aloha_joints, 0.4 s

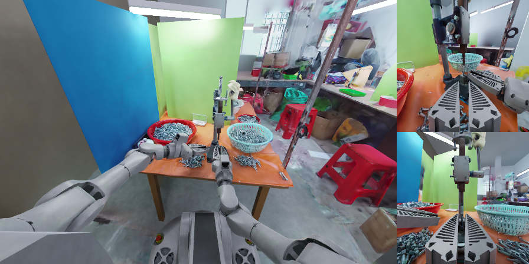R joints -70 -4 -37 -50 10 35 -30, 453 -90 87, 99 0 10, 0 -100 0, 18. L joints 51 24 34 -58 -25 2 -44, 445 -10 88, 50 -81 -30, -85 -53 0, 25. Base. Camera -241 23 594, 87 1 -50, 1 -100 0
[0.892, 0.417, 0.602, -1.009, -0.430, 0.030, -0.767, 0.21, -1.223, -0.077, -0.638, -0.870, 0.180, 0.620, -0.518, 0.15, 0.000, 0.000, 0.000]

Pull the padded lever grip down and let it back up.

[0.892, 0.417, 0.602, -1.009, -0.430, 0.030, -0.767, 0.22, -1.352, -0.242, -0.586, -1.349, 0.260, 0.272, -0.474, 0.16, 0.000, 0.000, -0.001]
